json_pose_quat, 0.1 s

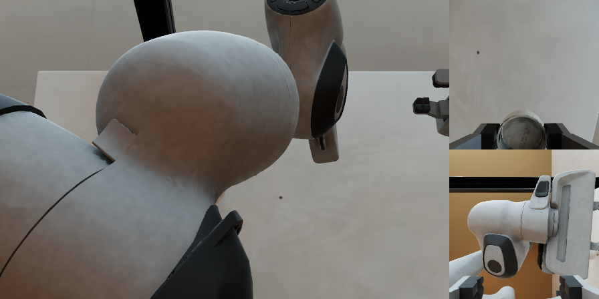R 456 -241 286, 0 100 -1, 0 -1 -100, 62. L 500 -135 125, -8 -26 -96, 100 1 -9, 37. Camera 143 14 915, 35 0 -94, 0 -100 0
{"right": {"position": [0.456, -0.241, 0.286], "rotation": [0.705, -0.710, -0.002, 0.001], "gripper": 0.062}, "left": {"position": [0.500, -0.135, 0.125], "rotation": [0.061, 0.692, 0.709, -0.120], "gripper": 0.037}}

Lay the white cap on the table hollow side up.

{"right": {"position": [0.456, -0.245, 0.286], "rotation": [0.705, -0.709, -0.003, 0.001]}, "left": {"position": [0.504, -0.139, 0.096], "rotation": [0.034, 0.697, 0.713, -0.067], "gripper": 0.000}}
